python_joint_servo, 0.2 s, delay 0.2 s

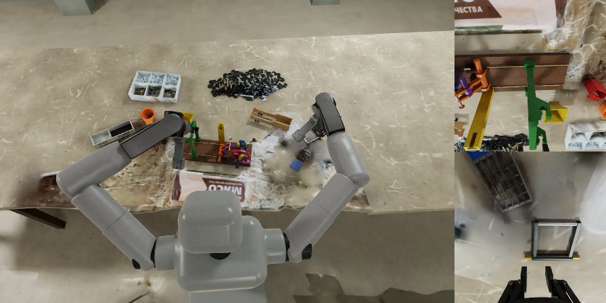R joints 112 46 -131 -53 6 -23 72, 543 -484 69, 13 -25 -96, 89 45 0, 25. L joints -130 38 114 -99 11 -38 -61, 495 110 218, 50 -9 -86, 18 98 0, 27. Camera -122 -22 1145, 48 -1 -88, -5 -100 -1
right.servo_j([1.946, 0.807, -2.290, -0.927, 0.103, -0.407, 1.257])
right.gripper.move(0.025)
left.servo_j([-2.272, 0.657, 1.985, -1.723, 0.185, -0.669, -1.069])
left.gripper.move(0.027)

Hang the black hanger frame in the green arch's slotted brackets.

right.servo_j([1.915, 0.802, -2.296, -0.915, 0.096, -0.403, 1.226])
